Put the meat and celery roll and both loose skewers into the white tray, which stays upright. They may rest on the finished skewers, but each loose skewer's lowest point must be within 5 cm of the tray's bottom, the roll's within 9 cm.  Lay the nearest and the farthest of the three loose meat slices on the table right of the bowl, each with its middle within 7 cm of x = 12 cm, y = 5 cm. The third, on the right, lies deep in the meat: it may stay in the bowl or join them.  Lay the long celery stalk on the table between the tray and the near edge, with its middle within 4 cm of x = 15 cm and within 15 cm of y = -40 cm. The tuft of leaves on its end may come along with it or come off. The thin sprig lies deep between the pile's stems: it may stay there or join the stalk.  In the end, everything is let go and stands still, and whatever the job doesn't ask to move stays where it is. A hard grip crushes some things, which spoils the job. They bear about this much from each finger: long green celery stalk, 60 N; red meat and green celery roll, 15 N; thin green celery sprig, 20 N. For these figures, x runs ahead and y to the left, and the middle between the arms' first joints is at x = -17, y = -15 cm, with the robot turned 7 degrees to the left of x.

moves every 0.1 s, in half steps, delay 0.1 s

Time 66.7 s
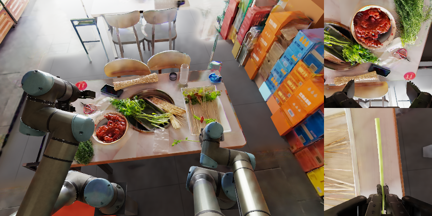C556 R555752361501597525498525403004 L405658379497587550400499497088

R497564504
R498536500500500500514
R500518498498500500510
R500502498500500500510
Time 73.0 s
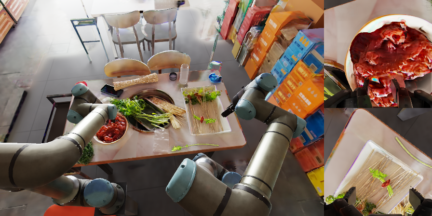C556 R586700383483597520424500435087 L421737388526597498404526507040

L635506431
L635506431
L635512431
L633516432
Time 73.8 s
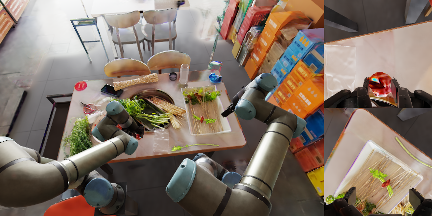C556 R586700383483597520424500435087 L464747366526597498404526507040

L527576484
L518562489
L507532495500500500518
L502514498500500500518
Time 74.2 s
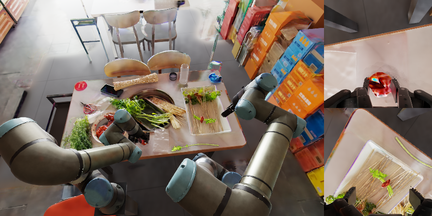C556 R586700383483597520424500435087 L467759364526597498404526507040

L500500500500500500518
L500500500500500500511
hold
hold
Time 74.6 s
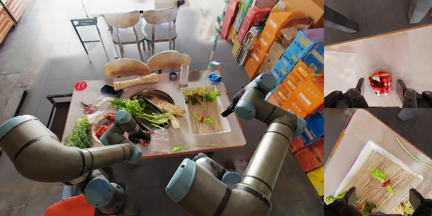C556 R586700383483597520424500435087 L467759364526597498404526507058

L500482500
L500464500
L496420501
L491394503
L459398501502476498476
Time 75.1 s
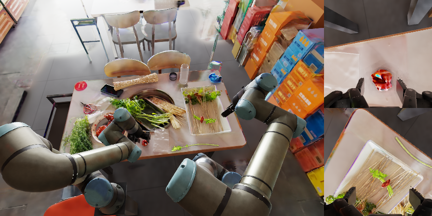C556 R586700383483597520424500435087 L466748363525597497404526507058

L429426499503452496476
L393460495503428496478
L384472493503424496494
L374484492503422496500
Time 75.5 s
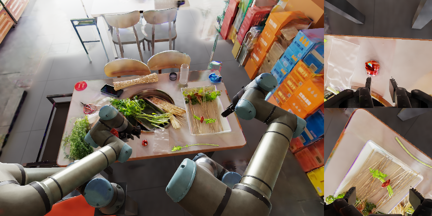C556 R586700383483597520424500435087 L451738363526596508408528473034

L373482494503422496500
L373484494503422496500
L375482494503422496500
L376486492503422496500
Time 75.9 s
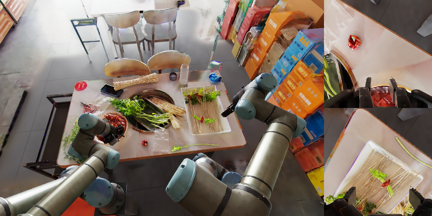C556 R586700383483597520424500435087 L428735361521595522432530433034

L378486492503422496500
L403514500502436498500
L425538510502452498500
L463554516500476498500
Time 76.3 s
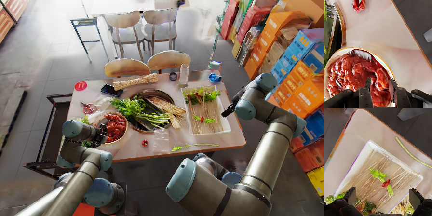C556 R586700383483597520424500435087 L410736362512595530465533412034

L483550516500490500500
L500530510
L501514504
hold
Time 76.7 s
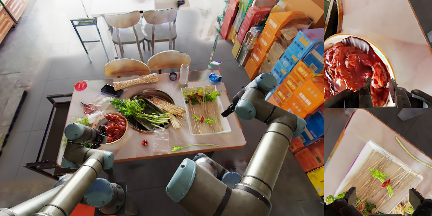C556 R586700383483597520424500435087 L408742363510595531469533411034

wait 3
L501514506500502500500
L502530512500506500500
L504540513
L502538511
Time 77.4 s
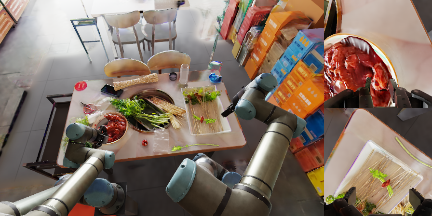C556 R586700383483597520424500435087 L408746365511595531467533412034

L503532509
L503532509
L502522502500500500467
L502512498498500500467
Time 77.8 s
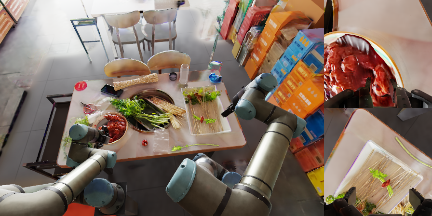C556 R586700383483597520424500435087 L409751367511594531467533412032

L500502498498500500469
L502500500498500500476
L500500500500500500476
L500500500500500500476
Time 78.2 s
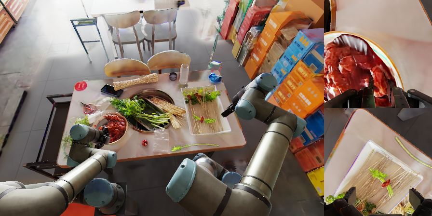C556 R586700383483597520424500435087 L409752367511595530467532411024

hold
L499484496
L497468491
L500434490
L504414490
L552428492
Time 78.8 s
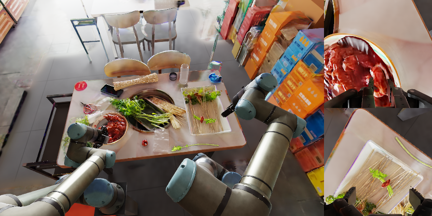C556 R586700383483597520424500435087 L409742365511595530467532411024

L598462494
L642498497
L649510496
L636534496
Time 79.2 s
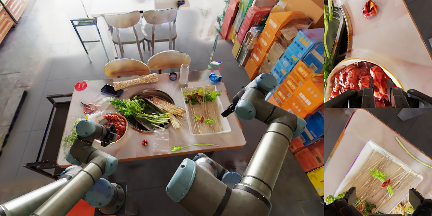C556 R586700383483597520424500435087 L430738364511595530467532411024

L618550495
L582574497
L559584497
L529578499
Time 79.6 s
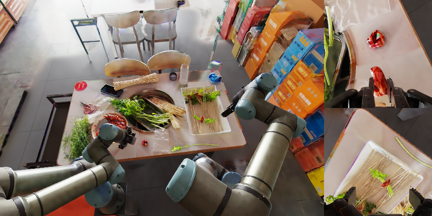C556 R586700383483597520424500435087 L447749364512595530467533411024

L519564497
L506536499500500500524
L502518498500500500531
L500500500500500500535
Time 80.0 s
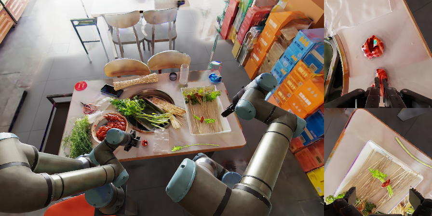C556 R586700383483597520424500435087 L450755364512594531467534412021

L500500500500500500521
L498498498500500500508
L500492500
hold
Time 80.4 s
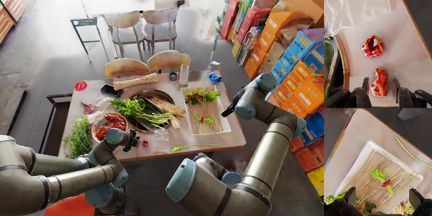C556 R586700383483597520424500435087 L450755364512594531467534412042

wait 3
L497482493
L494466489
L491432480
L485414477
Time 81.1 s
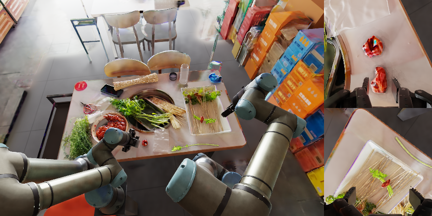C556 R586700383483597520424500435087 L449751362512594531467533412042

L470394487499510508540
L453392501495518515540
L432388521492530527540
L418388531491534531532
